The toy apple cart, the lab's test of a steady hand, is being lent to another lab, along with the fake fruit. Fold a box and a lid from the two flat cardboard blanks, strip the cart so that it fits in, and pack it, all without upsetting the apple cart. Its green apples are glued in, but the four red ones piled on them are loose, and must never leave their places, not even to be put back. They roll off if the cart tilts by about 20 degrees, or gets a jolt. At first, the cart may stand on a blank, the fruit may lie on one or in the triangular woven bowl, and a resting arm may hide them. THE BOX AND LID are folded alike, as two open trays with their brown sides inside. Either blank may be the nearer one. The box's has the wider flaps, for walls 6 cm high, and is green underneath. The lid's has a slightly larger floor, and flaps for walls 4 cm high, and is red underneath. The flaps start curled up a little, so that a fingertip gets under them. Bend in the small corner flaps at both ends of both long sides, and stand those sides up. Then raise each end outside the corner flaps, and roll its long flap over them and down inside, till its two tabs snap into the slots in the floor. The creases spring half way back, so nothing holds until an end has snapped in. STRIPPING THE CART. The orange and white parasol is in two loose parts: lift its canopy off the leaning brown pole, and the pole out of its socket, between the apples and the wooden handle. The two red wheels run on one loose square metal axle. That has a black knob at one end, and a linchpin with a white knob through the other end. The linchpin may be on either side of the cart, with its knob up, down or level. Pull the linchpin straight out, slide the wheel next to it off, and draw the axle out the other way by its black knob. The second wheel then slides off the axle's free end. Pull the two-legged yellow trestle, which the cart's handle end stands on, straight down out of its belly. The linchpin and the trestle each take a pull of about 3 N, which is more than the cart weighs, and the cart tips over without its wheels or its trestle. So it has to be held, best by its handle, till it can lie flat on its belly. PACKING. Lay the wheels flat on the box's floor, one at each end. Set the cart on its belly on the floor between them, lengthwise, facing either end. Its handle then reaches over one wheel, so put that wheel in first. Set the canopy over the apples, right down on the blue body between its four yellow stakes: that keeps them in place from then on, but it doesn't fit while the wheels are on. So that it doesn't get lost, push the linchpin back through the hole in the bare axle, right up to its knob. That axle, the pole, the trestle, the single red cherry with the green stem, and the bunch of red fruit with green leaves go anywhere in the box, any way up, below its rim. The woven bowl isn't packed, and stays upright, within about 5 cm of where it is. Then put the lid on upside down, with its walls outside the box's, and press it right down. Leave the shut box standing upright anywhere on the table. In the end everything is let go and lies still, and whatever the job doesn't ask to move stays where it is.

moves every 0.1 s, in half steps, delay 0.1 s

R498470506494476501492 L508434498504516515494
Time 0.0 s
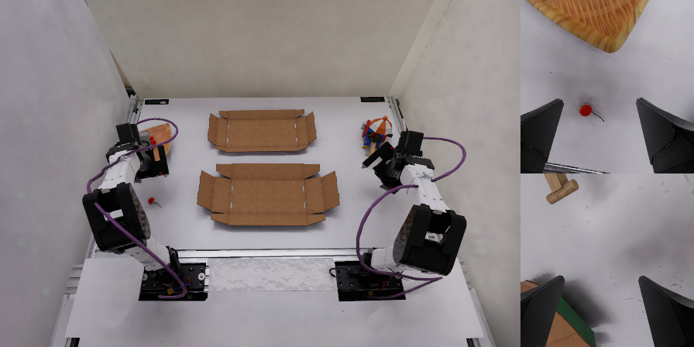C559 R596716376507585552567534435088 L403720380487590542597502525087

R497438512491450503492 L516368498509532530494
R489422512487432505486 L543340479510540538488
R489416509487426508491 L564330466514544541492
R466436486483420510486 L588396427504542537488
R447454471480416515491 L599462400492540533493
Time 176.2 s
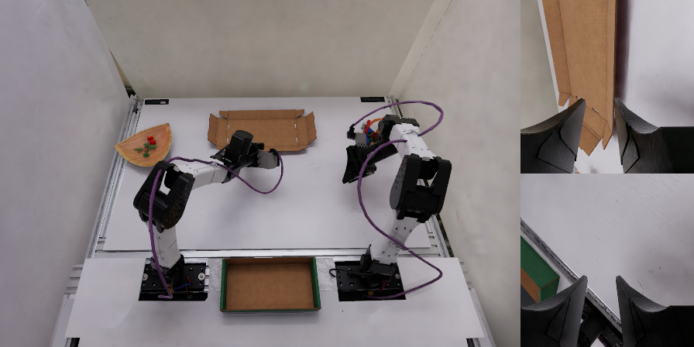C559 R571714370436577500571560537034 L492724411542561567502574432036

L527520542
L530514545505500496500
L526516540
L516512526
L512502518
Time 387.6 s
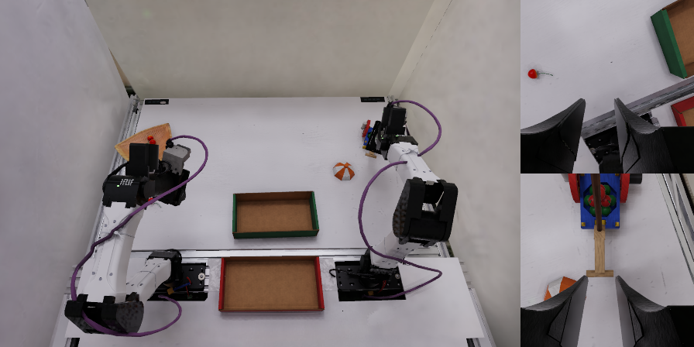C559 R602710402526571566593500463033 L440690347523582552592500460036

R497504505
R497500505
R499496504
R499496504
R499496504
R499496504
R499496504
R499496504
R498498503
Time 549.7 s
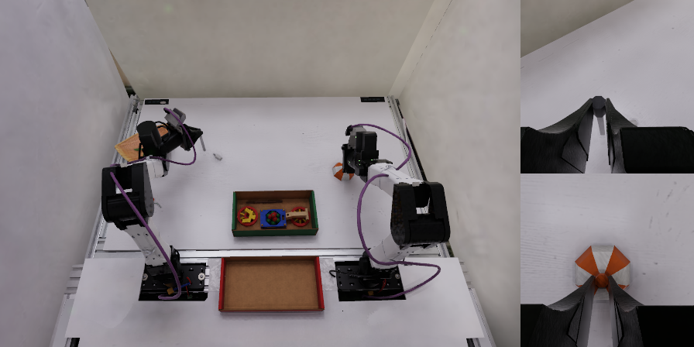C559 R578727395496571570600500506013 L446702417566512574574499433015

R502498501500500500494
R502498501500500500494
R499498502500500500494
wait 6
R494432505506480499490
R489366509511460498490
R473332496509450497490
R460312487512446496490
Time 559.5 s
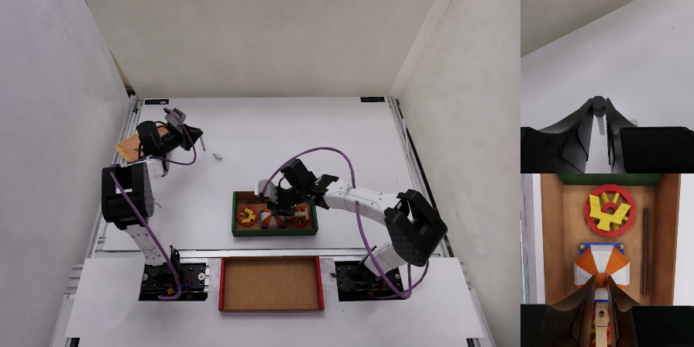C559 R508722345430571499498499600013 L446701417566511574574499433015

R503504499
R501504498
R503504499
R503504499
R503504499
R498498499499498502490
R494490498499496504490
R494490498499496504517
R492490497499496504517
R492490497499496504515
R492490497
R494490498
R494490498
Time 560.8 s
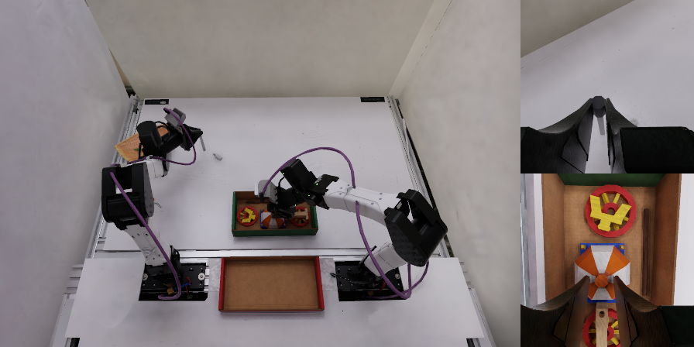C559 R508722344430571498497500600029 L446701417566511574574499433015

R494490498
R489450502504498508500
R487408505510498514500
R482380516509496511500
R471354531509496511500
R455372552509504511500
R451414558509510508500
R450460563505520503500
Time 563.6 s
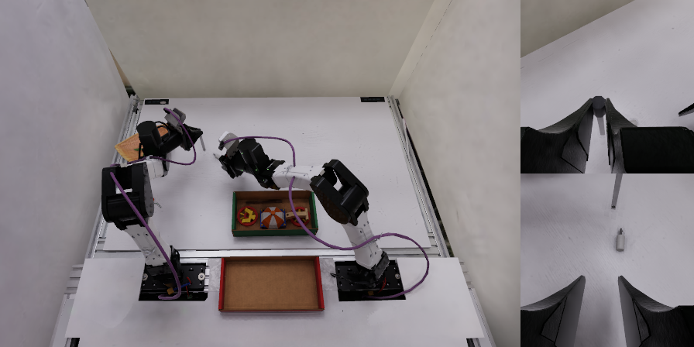C559 R465723395425538555558497581039 L446701417566511574574499433015

R459460550517516531500
R462450545517512528500
R464448543516510526500
R470450537514510522500
R477450530514508519500
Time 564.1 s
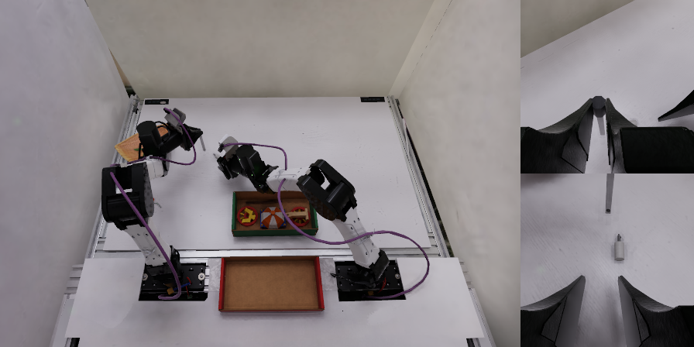C559 R461728398425532558561499579039 L446701417566511574574499433015

R481446528513508516500
R480440525513508516500
R480440525513508516500
R484450523510508514500
R487456520509506511500
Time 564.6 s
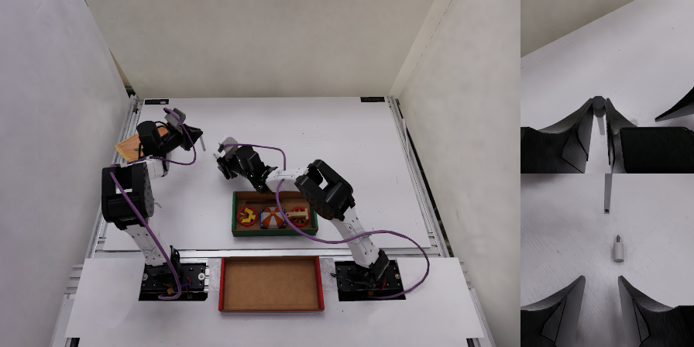C559 R461729399426532559562499579039 L446701417566511574574499433015

R489462519508506510500
R490466518506506509500
R493472514506506509500
R495478514505506506500
R495480514504506505500
R495480514505506506500
R495480514505506506500
R495480514505506506500
R495480514505506506500
R495480514504506505500
R495480514504506505500
R495480511504506505500
R493480510503504507500
R493480510503504507500
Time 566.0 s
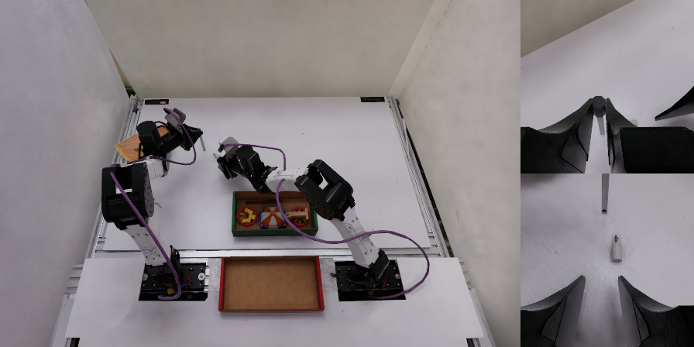C559 R462728399427532560563499578039 L446701417566511574574499433015

R492480509503504507500
R492480509504504505500
R492480509504502505500
R492480509504502505500
R492480509504502505500
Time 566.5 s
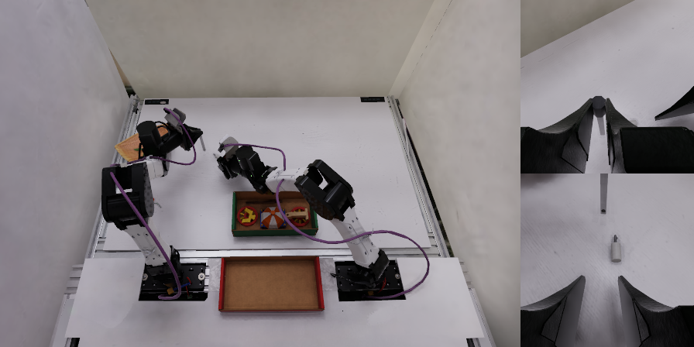C559 R462728399427532560563499577039 L446701417566511574574499433015

R492480509504502505500
R492480509504502505500
R492480509504502505500
R492480509504502505500
R492480509504502505500
R493480507504502505500
R494482505504502505500
R495488504
R496490502
R496492502
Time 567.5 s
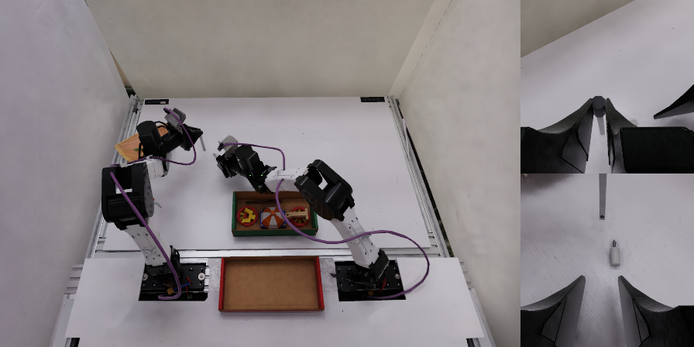C559 R461727400427530562564499577039 L446701417566511574574499433015

R498492503
R498492503
R498492503
R496492502
R498492503
R499494502
R499496502
R499496502
hold
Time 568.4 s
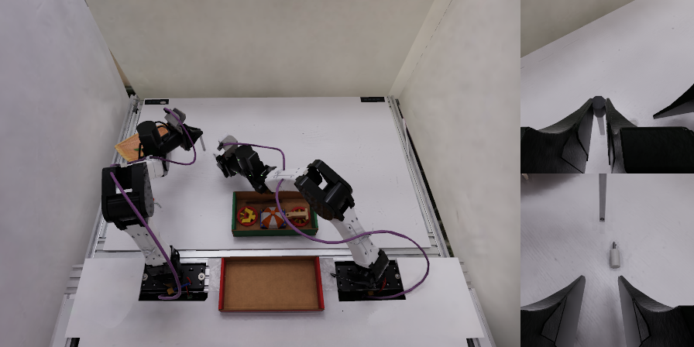C559 R461726400427529562564499577039 L446701417566511574574499433015

hold
R490490518502498504500 L504492519504498501490
R482482534504496508500 L509484537511496502490
R479490541504494508496 L511492544510496500490
R481504538502494504500 L512508542507496500490
R491520538501496498494 L515538525499498497490
R498528542 L513554513495498497490
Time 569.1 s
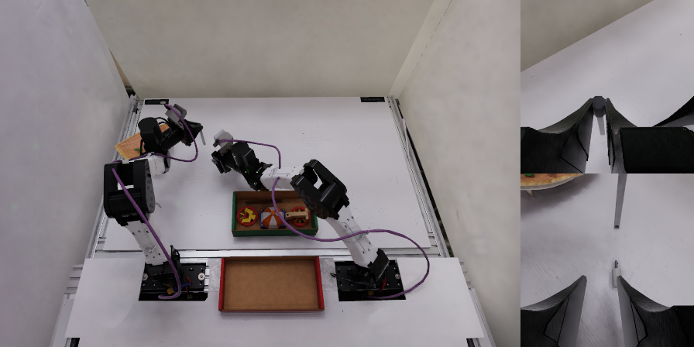C559 R454725405425524561563499578035 L447701422565509575576502434015

R501534542 L508548506495498497490
R503538538499498494500 L507546500
R506534531499498494500 L508534496
R508530524501498496500 L509530494
R510520517501498496500 L509524494
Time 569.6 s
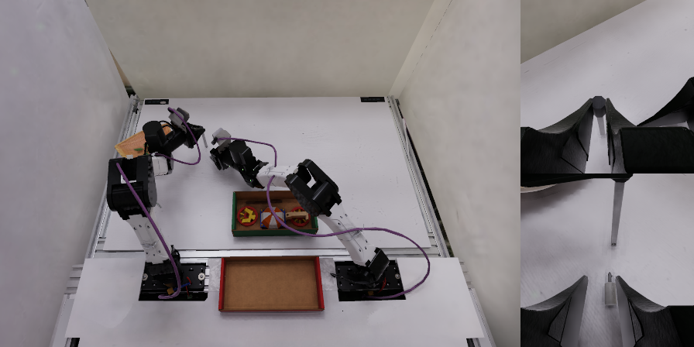C559 R452730410425523562563500577033 L447706423565509576576502435015

R510512514 L508522496
R511502512 L507528490491504499490
R513498513 L505534486491506499490
R513506509501498496500 L503534488491504499490
R514512507499500494500 L509534487491506499490
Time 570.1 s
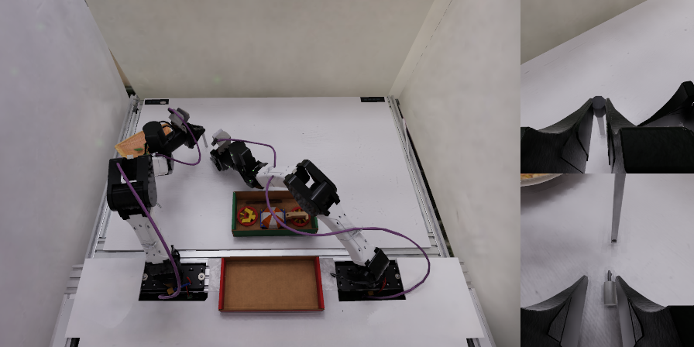C559 R452731410425523561563500578033 L447705423565509576576502435015

R515518506497500493500 L509534487491504499490
R518522502496500492500 L509534487491504499490
R519528501494500491500 L508534488491504499490
R519534496492502490500 L508532488491504499490
R518532498492502490500 L508532488491504499490
R518534498492502490500 L508532488491504499490
R518532498494500491500 L508532488491504499490
R518532498494500491500 L510532490491504499490
R518532498494500491500 L508530491491504499490
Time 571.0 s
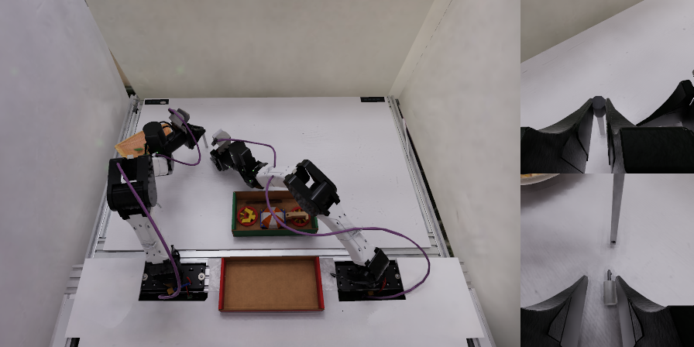C559 R452732410425524562563500577033 L447707423565509575575501434015

R518530498494500491500 L507522493493504500490
R518530498494500491500 L506512495
R518530498494500491500 L506512495
R518530498494500491500 L506512495
R518530498494500491500 L506512495
R518530498494500491500 L506512495
R517528497495500494500 L503512495
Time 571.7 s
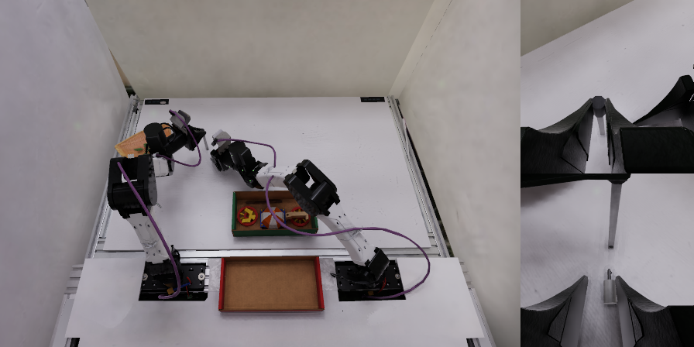C559 R452733410425525561563500577033 L447708422566510574575501434015

R514522500495500494500 L503512495
R511512502 L502512497
R509508504 L502512497
R509506504 L502512497
R508506503 L502512497
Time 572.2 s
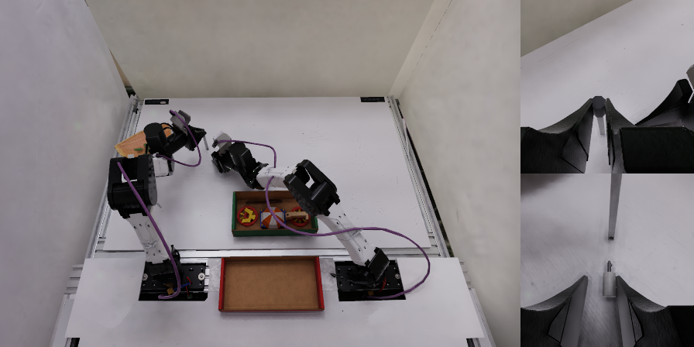C559 R453735409426528561563500577033 L447708422566510574575501433015

R508504503 L502512497
R509504504 L501512496
R508506503 L499512497
R508506503 L499512497
R508506503 L501510496
R508506503 L502512497
R508506503 L502512497
R508504503 L502510497
R508506503 L499512497
R508504503 L499512497
R506506502 L499512497
R504506501 L501510496
R506506502 L502510497
R504504501 L501510496
R504506501 L501510496
R504504501 L499512497
R506506502 L502510497
R504506501 L502512497
R511508502 L501512498
R517510504 L498514499
R517510504 L498514499
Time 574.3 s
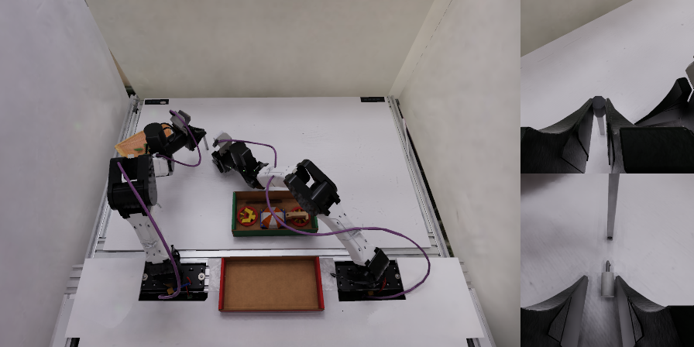C559 R454735410425528560563500578033 L447708422566510574575501433014

R515510503499502497482 L500512500
R513510502499502497482 L500512500
R510510500498502496487 L500514500
R504508493 L500512500
R503510492 L501512498
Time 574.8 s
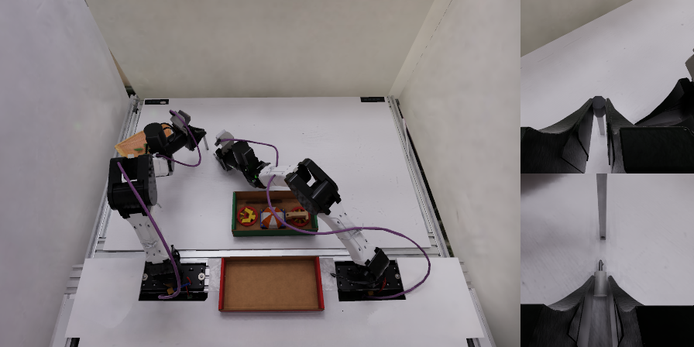C559 R455735411426526561564500577015 L447708422566510574575501433014

R504510493 L501512498
R504510493 L500512500
R503510492498500496484 L500512500
R504510493498500496484 L500512500
R504510493498500496487 L500512500
R503510492498500496487 L501512498
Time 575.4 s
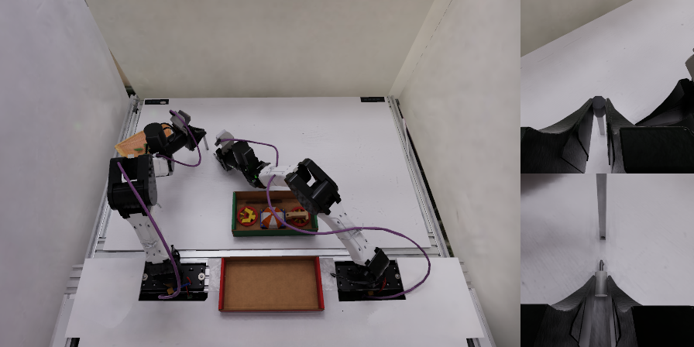C559 R455735411426526561564500577013 L447708422566510574575501433014

R503510492498500496487 L501512498
R503510492 L501512498
R503510492 L501512498
R503510492 L501512498
R504508493 L501512498
R503510492 L500512500
R503508492 L498512499
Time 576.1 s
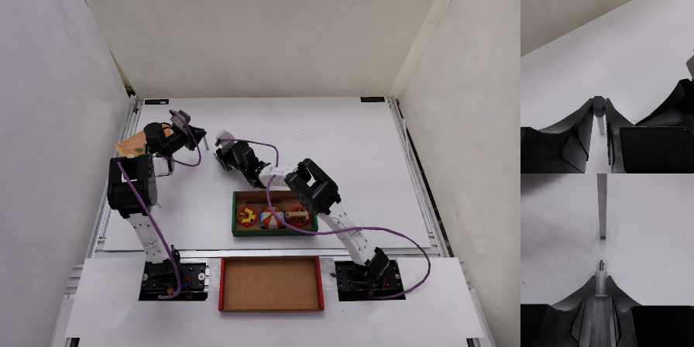C559 R455735411425526561564500577013 L448708422567510574574501433015

R504510493 L498512499
R504510493 L499512497
R503508492 L499512497
R502508494496500495490 L499512497
R503508495496500495490 L499512497
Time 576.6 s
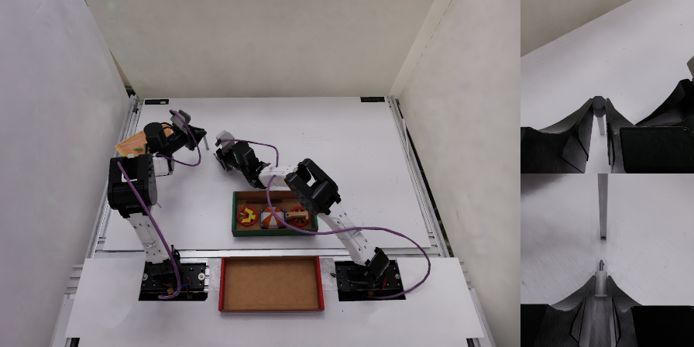C559 R455735411425526561564500577013 L448708422567510574574501433015

R503510492496500495490 L499512497
R502510494496500495490 L499512497
R502510494496500495490 L499512497
R503508495496500495490 L499512497
R498506499496500495490 L500506500498500499490
R493504503496500495490 L500500500500500500490
R489502509
R485500514
R480498518
R479496520
R483496518
R483496518
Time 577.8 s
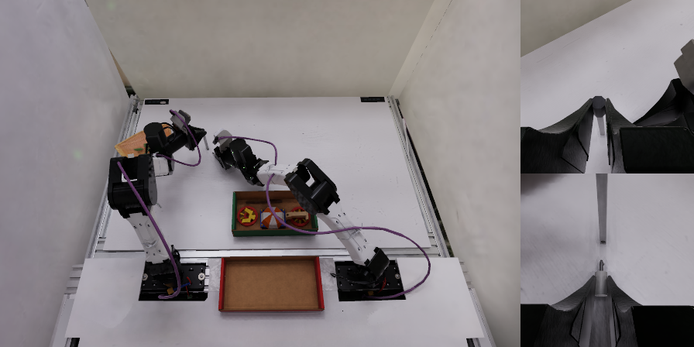C559 R454735413426529561564500577013 L448708422567510574574501433014

R482494519
R482492519
R483496518
R485498514
R488498514
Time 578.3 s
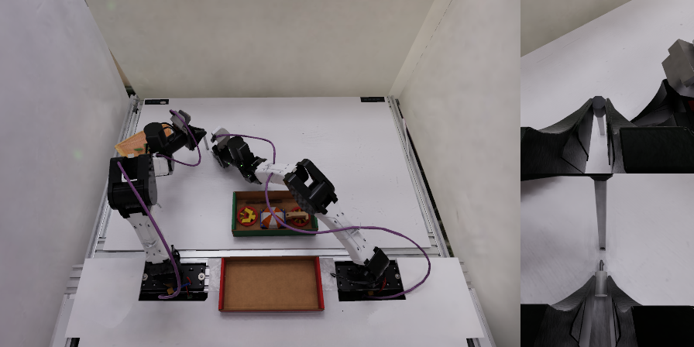C559 R452735414426529561564500577013 L448708422567510574574501433014

R489498512
R490498510
R492498509
R493498510
R493498510
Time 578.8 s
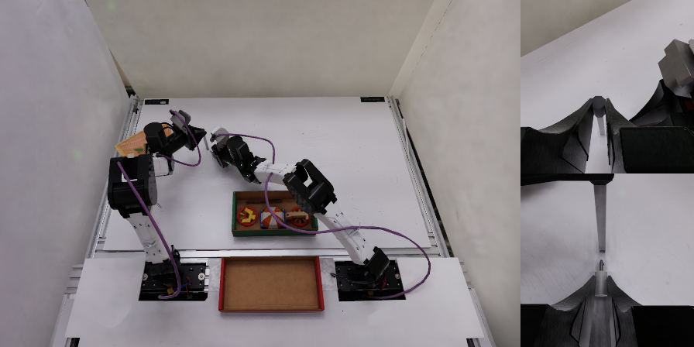C559 R452735415426529561564500577013 L448708422567510574574501433014

R493498510
R493498510
R492498509
R494498508
R497498505
hold
R498498503
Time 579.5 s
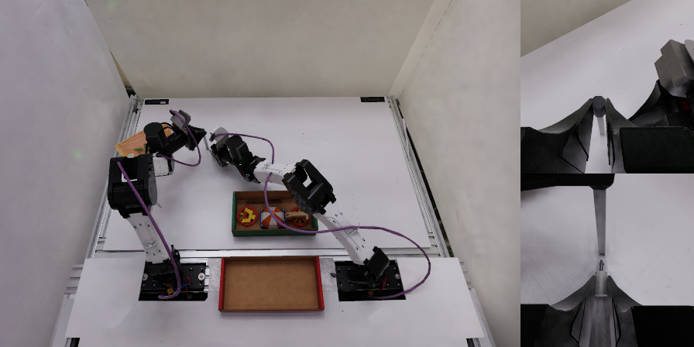C559 R451735415426529561564500577013 L448708422567510574574501433014

hold
hold
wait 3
R498498503 L500502500
R496498507
R492498509
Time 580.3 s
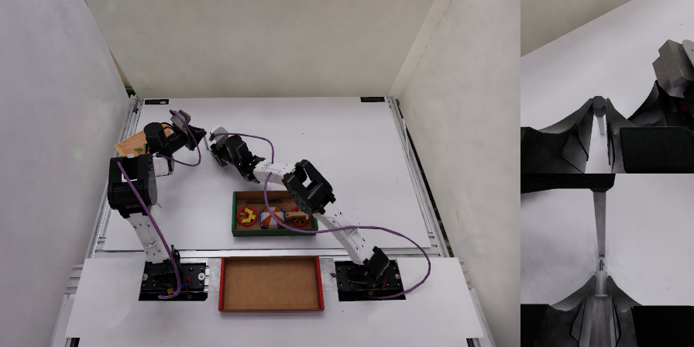C559 R450735416426529561564500577013 L448708422567510574574501433014

R492498509
R492498509
R493498507
R490498508
R489498509
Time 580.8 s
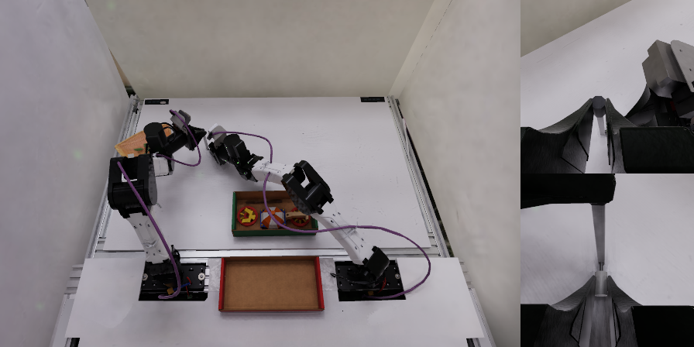C559 R448735418426529561563500577013 L448708422567510574574501433015

R488498511 L501502498
R488498511 L502502497
R489498509 L502502497
R489498509 L503502495
R493498507 L502502494
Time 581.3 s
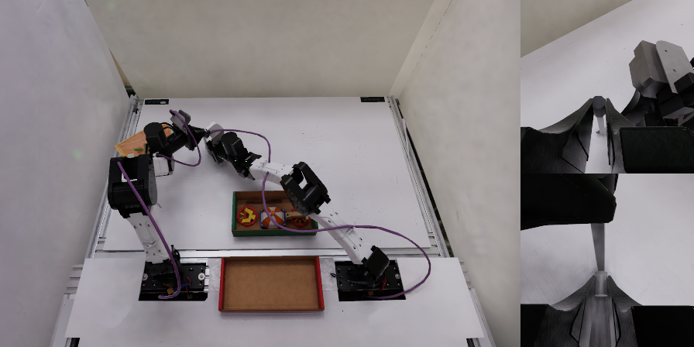C559 R446735420426529561563500577013 L447708423566510574575501433014

R495498504 L503502492
R496498502 L506502492
L506502492
L507502490
L507502490
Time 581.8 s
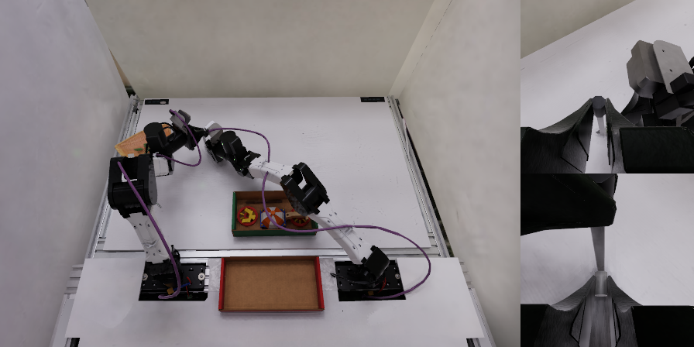C559 R446735420426530560563500577013 L447708423565510575575502434014

L507502490
L507502490
L507502490
L507502490
L506502492
L506500492
L507500493
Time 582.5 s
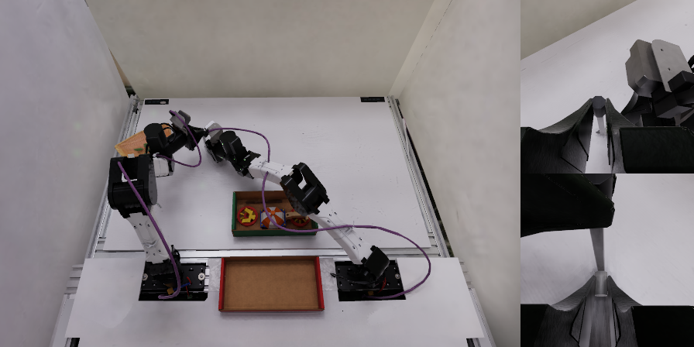C559 R445735420426529561563500577013 L447708423565509575575503434014

L507500493
L506502495
L506502495
L507500493
L507500493
L507502493
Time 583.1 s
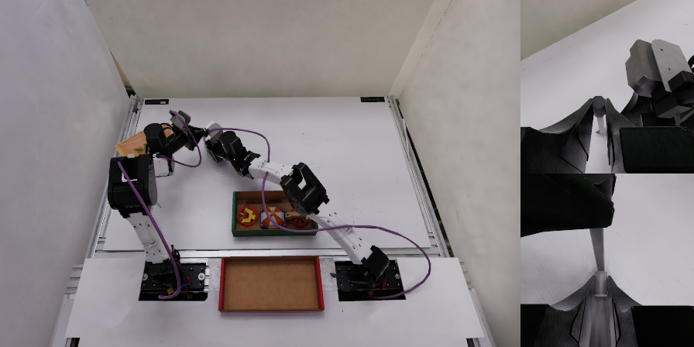C559 R445735420426529561563500577013 L447708423565509575575503434014

L506502492
R496484502503498502490 L499492502500498500490
R491472503504498505490 L493484510506494502490
R491472503504498505517 L493484510506494502490
R491472503504498505517 L494484508504494501490
R494474501502498504516 L496486507
R494474498 L496486507
R494474498502496504500 L496486507
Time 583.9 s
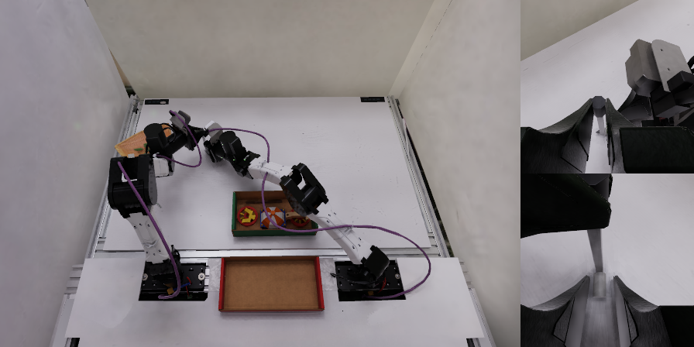C559 R445735421426528561564499577029 L447708423565509576576503435014

R494472498502496504500 L496486507
R494472498502496504500 L497486505
R494472498502496504500 L496486507
R494474498502496504500 L497486505
R504430491506496509500 L486470517504500501490
R513388485511496512500 L475454529506504502490
R520374477508494510500 L465438537506504502490
R526358476505494506500 L460426541511504502490
R545324480509494508500 L457388538521500505490
R570314475508494506500 L459348535533500508490
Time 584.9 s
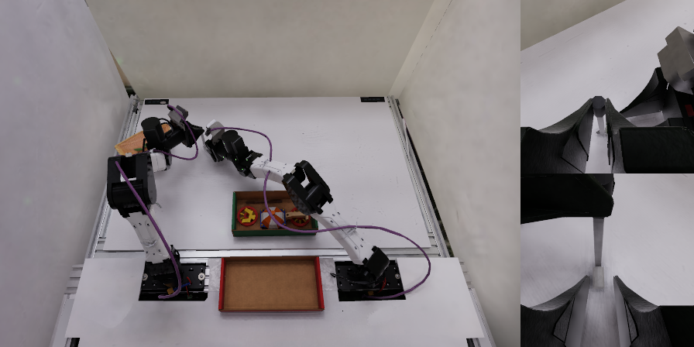C559 R448726418426526562564499577029 L444708426566515574575495434014

R609328475499506497500 L471354529538500509490
R634340480494516491500 L480362523540502508490
R652368475486522485500 L483374518542502509490
R659398465480522479500 L484382520542500509490
R663436449475516473500 L501388513535498512490
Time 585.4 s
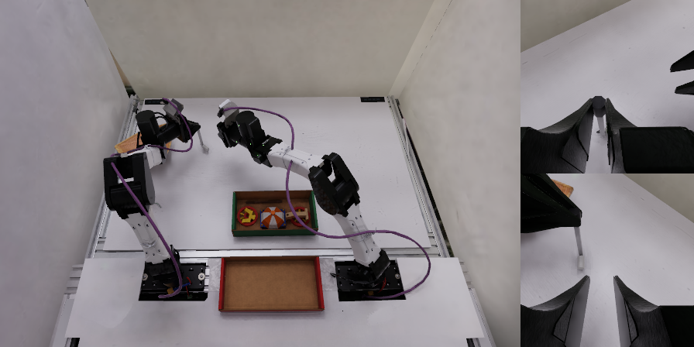C559 R468699416432530567570498571029 L443705426567517573574492434014

R663462434473512469500 L520392506527496514490
R668486421468512469500 L554388491515498520490
R669496412468512469500 L580386479508498524490
R667504403467514470500 L598392470501500534490
R665508397468516473500 L592400471496498538490
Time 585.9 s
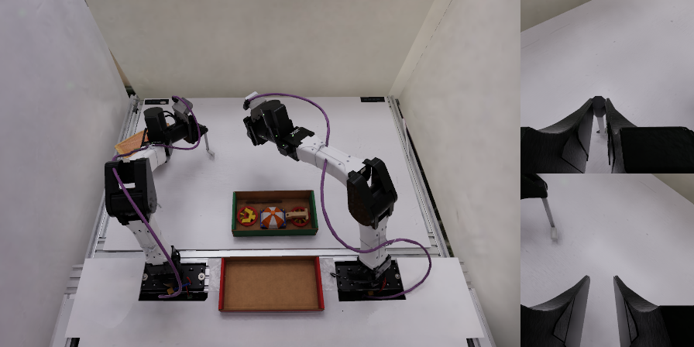C559 R496694406445549567577497564029 L455702419567530567573486433015

R662512393466516475500 L585428475490498547490
R662514390465518476500 L577458475485500550490
R662516390464520478500 L573468475487502554490
R663518388461522479500 L567466476490506554490
R661522384460522480500 L575468476492512562490
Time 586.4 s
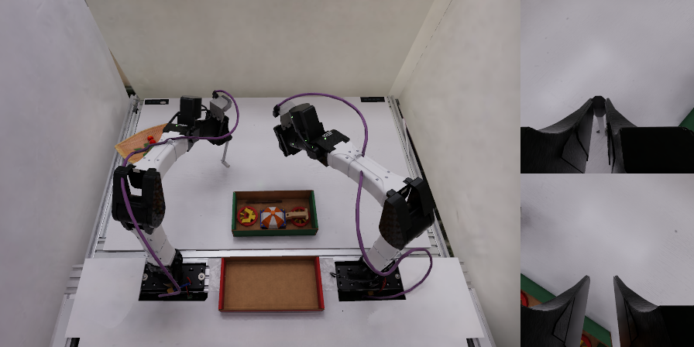C559 R521693393459564565583496556029 L475701409561559553571489431015

R659524380457524481500 L585470471490518571490
R653528382457532485500 L586468469502524569490
R646528381456538487500 L579470469512528564490
R652530376453554490500 L574470466528538562490
R663530367450566492500 L581462473540548561490
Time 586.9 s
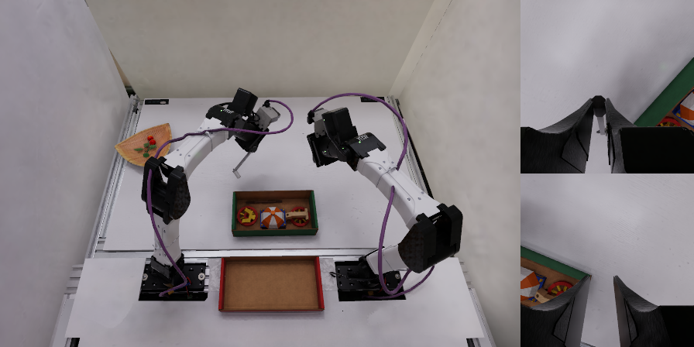C559 R550693377479579558593498537029 L498704394538587531556505417015

R667530362449574497500 L596454483556558560490
R662526361448578501500 L607448485566568557490
R646526360457554502500 L600452481555550537490
R630526361466528504500 L590454481544530518490
R600524374475508505500 L564464471526512508490
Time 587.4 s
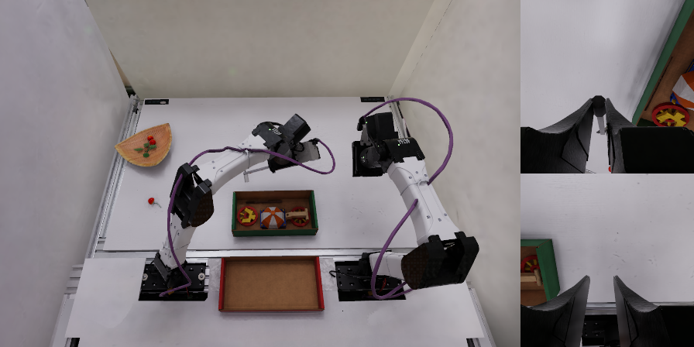C559 R582694361503589545600500494029 L516707377519592533513531406015

R571518391482494505500 L540474459513502506490
R527516424487486505500 L522498440502498511490
R499520444486484507500 L512520429495496514490
R482520459487484508500 L522516440496498509490
R480520462489488509500 L528510456494498505490
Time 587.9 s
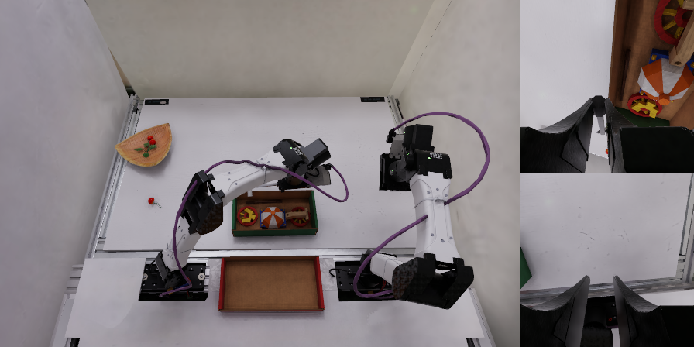C559 R593693353505590543600498492029 L518712363507596527506527404015

R483528464483494508500 L530494489
R488536465478500507500 L533478512507496490490
R488536465478500507500 L531464526512496482490
R488532465480500508500 L535458531515498478490
R486524464484500506500 L529470532512502482490
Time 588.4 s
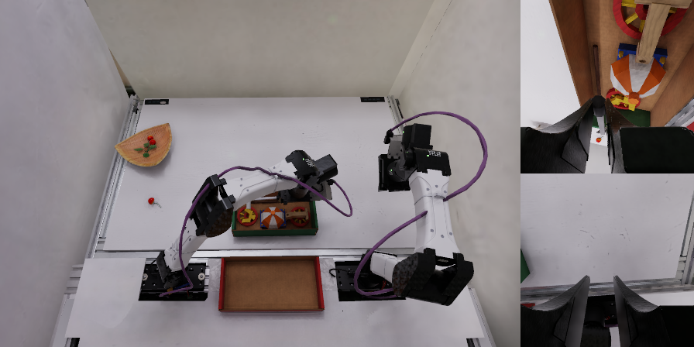C559 R593695353504592539600498494029 L517717355497598520505520402015

R486520464486500507500 L522478532510504485490
R486520464487500505500 L522478532510504485490
R486520464486500507500 L524478533510504485490
R484520463487500505500 L524478533510502485490
R484520463486500507500 L524478533511502483490
R484520463488500507500 L524478536511502483490
R486520464487500508500 L526478537511502483490
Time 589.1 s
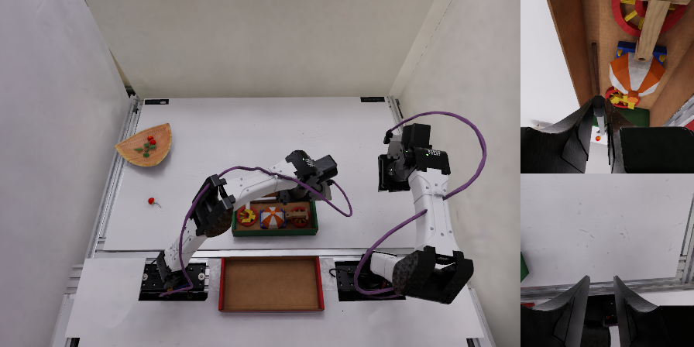C559 R593696353504592539600498494029 L516717354495598519505520402015

R486520464487500508500 L526476537511504483490
R483518464488500507500 L527476535512504482490
R483518464488500507500 L529476536512504482490
R483518464488500507500 L527476535512504482490
R486518464487500508500 L527474535512504482490
R486518464488500507500 L527474535512504482490
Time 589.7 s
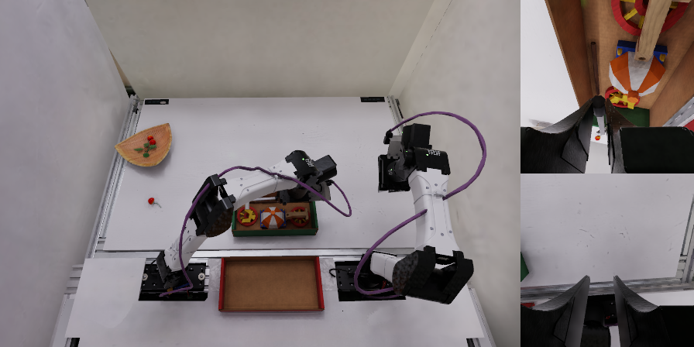C559 R593696352504592538600498494029 L516718354495598519505519402015

R486516467488500507500 L529472536512504482490
R486512474491500506500 L529472536512504482490
R486510474493500507500 L528472534512502482490
R488510475494500505500 L530472530512502482490
R488508475494500505500 L531472529512502482490
